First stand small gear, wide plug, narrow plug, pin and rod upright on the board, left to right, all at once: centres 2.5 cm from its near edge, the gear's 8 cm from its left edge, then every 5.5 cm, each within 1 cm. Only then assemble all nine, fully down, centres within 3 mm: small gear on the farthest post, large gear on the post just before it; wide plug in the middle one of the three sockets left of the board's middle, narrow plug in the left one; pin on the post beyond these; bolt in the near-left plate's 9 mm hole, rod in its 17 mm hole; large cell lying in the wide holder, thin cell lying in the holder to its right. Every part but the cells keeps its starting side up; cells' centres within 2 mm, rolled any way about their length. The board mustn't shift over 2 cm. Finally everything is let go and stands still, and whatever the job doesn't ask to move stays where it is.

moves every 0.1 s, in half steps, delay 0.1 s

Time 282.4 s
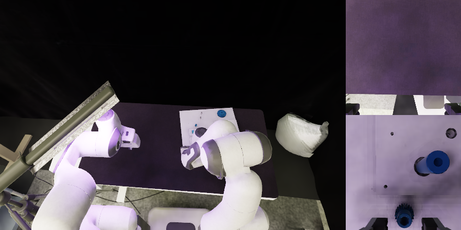C556 R528795374499600501600501505033e543649315 L429729358498600500600502493078e424644243

R501518506
R499516506
R499514506
R499514506
R499514506
R501514506
R501514506
R499514506
R499512508
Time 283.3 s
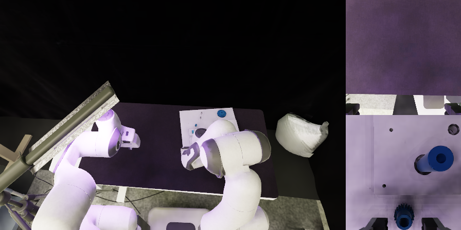C556 R528796373499600501600501505033e543650316 L429729358498600500600502493078e424644243

R499510508
R499510508
R499510508
R499510508
R499510508
R499510508
R499508508
R499508506
R500504504
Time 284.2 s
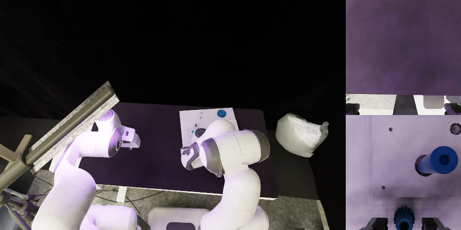C556 R528797374499600500600501505033e543650317 L429729358498600500600502493078e424644243

hold
hold
hold
hold
R500500502502498500467
R500500500500498500467
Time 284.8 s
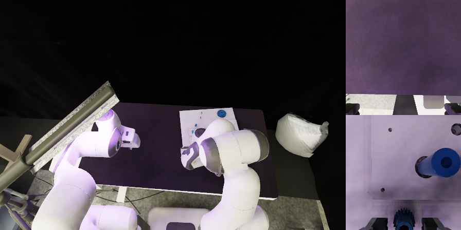C556 R528797374499600500600500505025e542651318 L429729358498600500600502493078e424644243

R500500500500500500483
R500500500500500500486
R500500500500500500486
R500500500500500500486
R500488500
R500478498
R500460498
R500440496
R499444494
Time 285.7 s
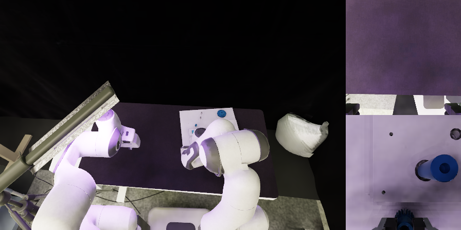C556 R528795376499600502600501505014e543650317 L429729358498600500600502493078e424644243

R501452488
R500466484
R502478478
R502484476494500499490
R502486476494500499490
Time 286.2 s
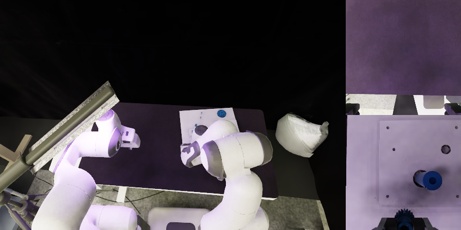C556 R528791377500600503600500506014e543648313 L429729358498600500600502493078e424644243

R502484478
R502484478
R502484478
R502484478
R502484478
R502484478
R500484482
R499486486
R499490492
R499496494
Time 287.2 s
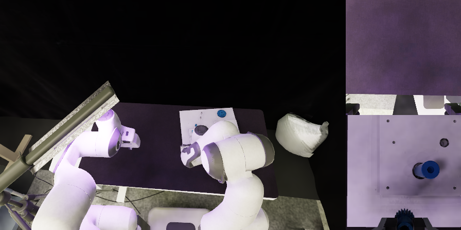C556 R528790375500600501600500506014e543647311 L429729358498600500600502493078e424644243

hold
hold
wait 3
R500484502
R501468506
R505444526
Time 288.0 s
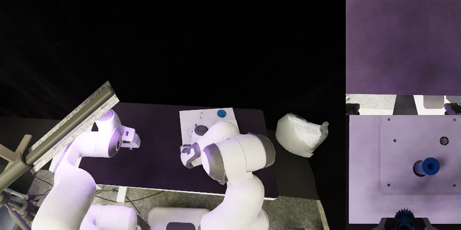C556 R528789374501600501600499506014e543646310 L429729358498600500600502493078e424644243

R509428545
R515436573
R519452593
R520472600
R521494606
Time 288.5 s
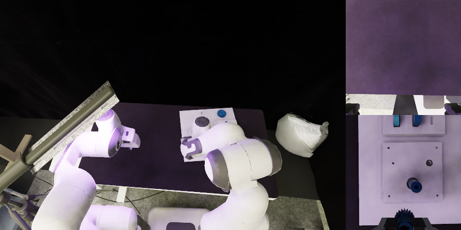C556 R530777384501600502600499504014e545644305 L429729358498600500600502493078e424644243

R519508611
R518520615
R520526619496496502490
R520528623496496502490
R522528622
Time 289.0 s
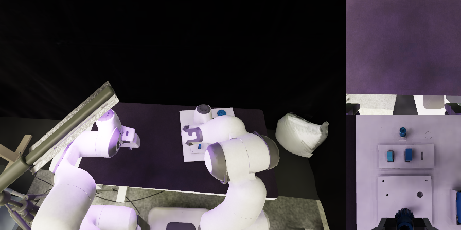C556 R532775398501600502600499504014e546647311 L429729358498600500600502493078e424644243

R523528624
R523528624
R523528624
R523528624
R523528624
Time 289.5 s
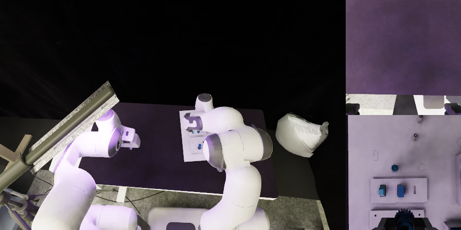C556 R536774418501600502600499504014e546654323 L429729358498600500600502493078e424644243

R523528624
R523528624
R523530626
R523530624
R523542624
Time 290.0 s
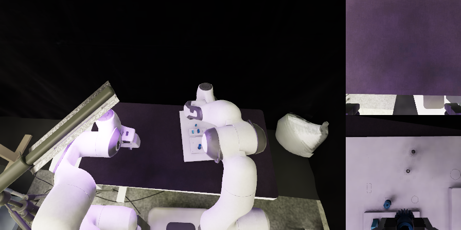C556 R539774436501600501600499504014e547664333 L429729358498600500600502493078e424644243

R522552620
R519558613
R515554589
R513562569
R511564551
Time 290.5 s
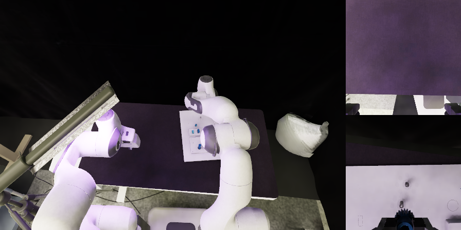C556 R541778449501600501600499504014e548674341 L429729358498600500600502493078e424644243

R510566539
R509562533
R509556529
R509544527
R510540523
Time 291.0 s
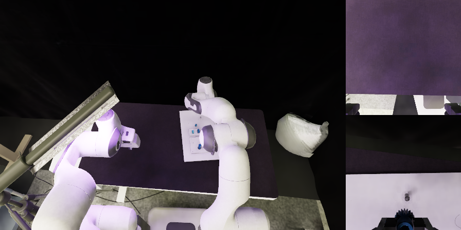C556 R541785453501600500600499504014e548681345 L429729358498600500600502493078e424644243

R510540521
R510542519
R510544519
R510542519
R510538519
